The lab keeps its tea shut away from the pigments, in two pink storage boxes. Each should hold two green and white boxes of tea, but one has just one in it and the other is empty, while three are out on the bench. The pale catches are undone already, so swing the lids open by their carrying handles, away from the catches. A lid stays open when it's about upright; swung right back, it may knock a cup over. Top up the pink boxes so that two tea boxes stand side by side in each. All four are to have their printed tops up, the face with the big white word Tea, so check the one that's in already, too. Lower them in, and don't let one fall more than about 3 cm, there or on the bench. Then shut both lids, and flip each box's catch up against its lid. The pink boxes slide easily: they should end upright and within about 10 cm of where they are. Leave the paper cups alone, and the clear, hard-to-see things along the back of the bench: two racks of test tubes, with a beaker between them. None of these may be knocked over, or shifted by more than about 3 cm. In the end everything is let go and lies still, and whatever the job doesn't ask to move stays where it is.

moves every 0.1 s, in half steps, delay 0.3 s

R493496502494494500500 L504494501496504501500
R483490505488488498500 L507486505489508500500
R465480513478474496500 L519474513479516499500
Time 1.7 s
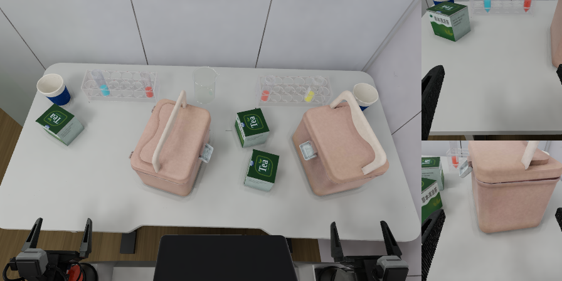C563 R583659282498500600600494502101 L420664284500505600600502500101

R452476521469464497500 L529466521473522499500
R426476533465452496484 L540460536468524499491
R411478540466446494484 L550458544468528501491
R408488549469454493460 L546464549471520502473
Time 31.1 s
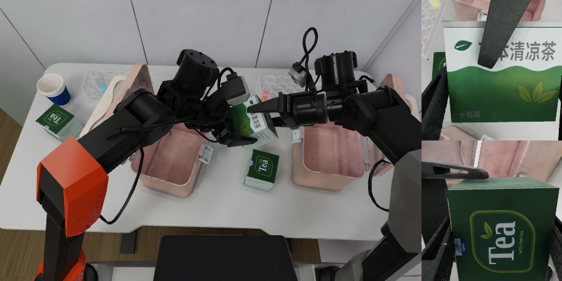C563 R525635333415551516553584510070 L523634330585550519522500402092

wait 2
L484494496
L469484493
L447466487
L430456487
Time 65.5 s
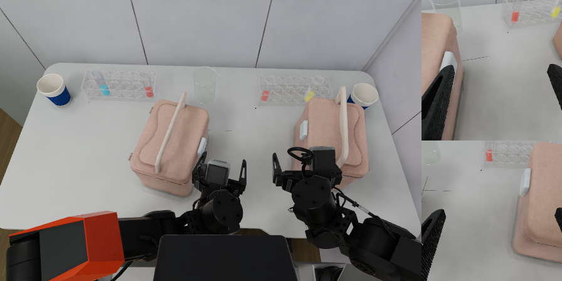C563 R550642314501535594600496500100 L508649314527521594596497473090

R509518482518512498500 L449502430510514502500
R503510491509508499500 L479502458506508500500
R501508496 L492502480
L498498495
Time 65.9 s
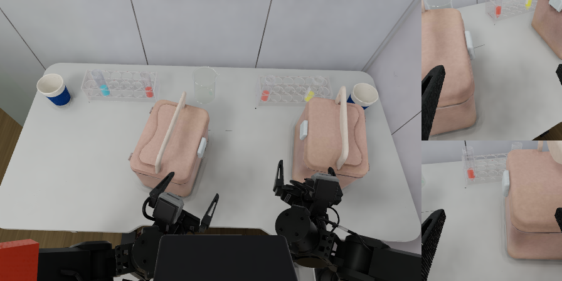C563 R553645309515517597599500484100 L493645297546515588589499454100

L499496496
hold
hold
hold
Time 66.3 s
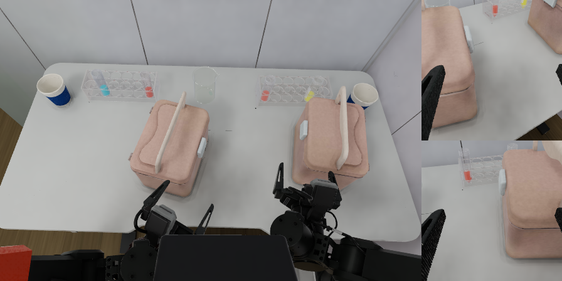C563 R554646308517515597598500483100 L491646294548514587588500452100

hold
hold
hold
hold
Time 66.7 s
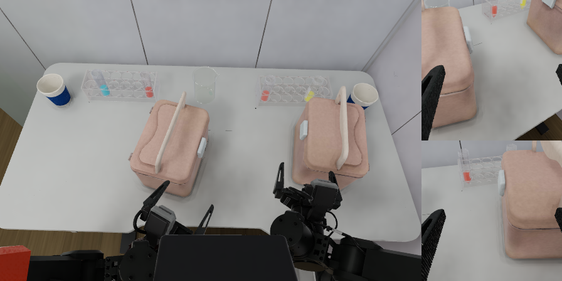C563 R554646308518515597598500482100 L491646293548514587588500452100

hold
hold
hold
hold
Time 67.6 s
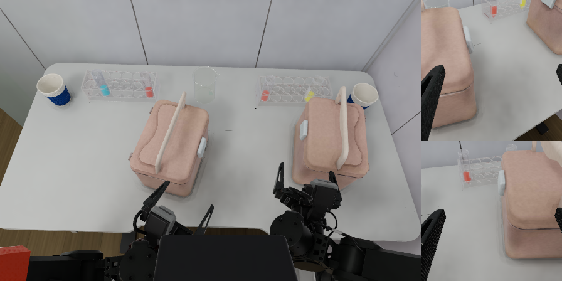C563 R554646308518514597598500482100 L491646293548514587587500452100

done
